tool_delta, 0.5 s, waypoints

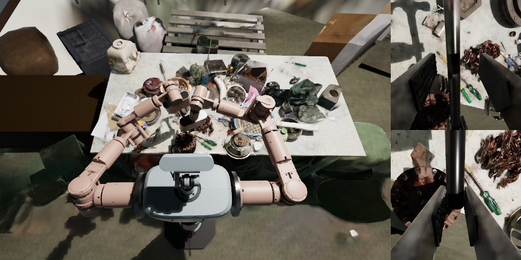R -4 1105 582, -7 99 14, 90 0 44, 18. L -60 1079 692, 14 97 19, 89 -21 41, 46. Camera 1279, 2 89 47, 100 -2 0

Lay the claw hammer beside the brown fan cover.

R502500489500500500482 L500500500500500501499
